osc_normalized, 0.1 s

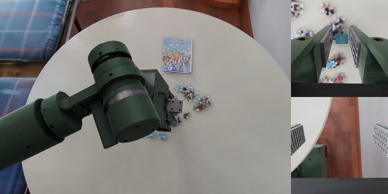R 321 -433 131, 32 1 -95, -2 -100 -2, 85. L 482 -61 32, 13 -27 -95, -99 1 -14, 23. Camera 279 -48 604, 41 10 -91, 12 -99 -6

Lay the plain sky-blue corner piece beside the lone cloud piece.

[0.000, 0.000, 0.000, 0.000, 0.000, 0.000, -1.00, -0.008, 0.036, 0.000, 0.035, -0.016, -0.128, 0.51]
